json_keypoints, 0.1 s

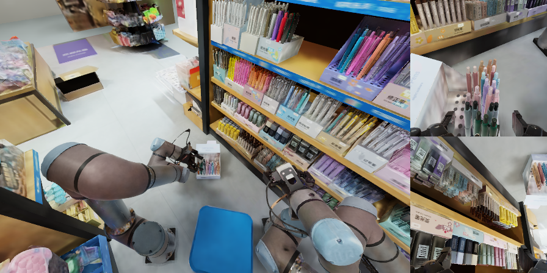R 150 -230 423, 86 -12 -50, 11 99 -5, 88. L 374 64 128, -7 -75 -66, -100 9 1, 76. Camera -129 68 966, 65 -4 -76, -9 -100 -3
{"right": {"points": [47.4, -215.1, 482.3, 144.4, -283.2, 425.3, 156.6, -176.5, 420.1]}, "left": {"points": [382.4, 153.2, 207.8, 326.4, 67.9, 128.4, 422.1, 59.6, 127.9]}}

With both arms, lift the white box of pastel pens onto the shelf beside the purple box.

{"right": {"points": [47.4, -215.1, 482.3, 144.4, -283.2, 425.3, 156.6, -176.4, 420.2]}, "left": {"points": [381.9, 174.0, 181.7, 325.2, 70.3, 129.4, 421.3, 62.6, 129.2]}}
